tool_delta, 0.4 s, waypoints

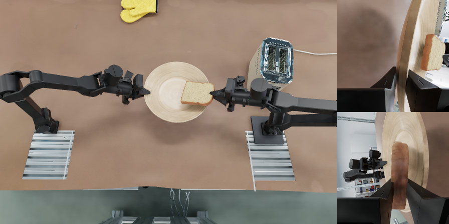R 201 754 373, -90 33 28, 33 94 -7, 15. L -80 812 405, 87 49 7, 48 -87 4, 6. Camera 946, 2 93 36, 100 -2 0

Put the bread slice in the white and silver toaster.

R543368438518515504499 L500500500500500500494
